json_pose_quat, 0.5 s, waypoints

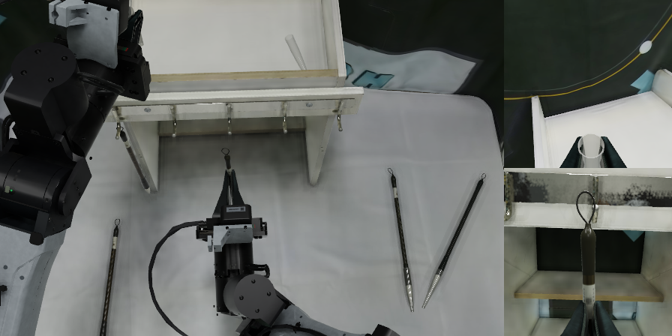R 401 33 260, 97 4 23, 4 -100 3, 6. L 511 144 500, 95 -28 -16, -29 -96 -1, 12. Camera 79 3 1058, 39 0 -92, -1 -100 0
{"right": {"position": [0.401, 0.033, 0.260], "rotation": [0.004, -0.620, -0.025, -0.784], "gripper": 0.006}, "left": {"position": [0.511, 0.144, 0.500], "rotation": [0.089, 0.752, -0.114, 0.644], "gripper": 0.012}}

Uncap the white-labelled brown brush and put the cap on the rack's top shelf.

{"right": {"position": [0.407, 0.030, 0.263], "rotation": [0.005, -0.621, -0.014, -0.784], "gripper": 0.000}, "left": {"position": [0.525, 0.144, 0.486], "rotation": [0.088, 0.762, -0.111, 0.632], "gripper": 0.000}}
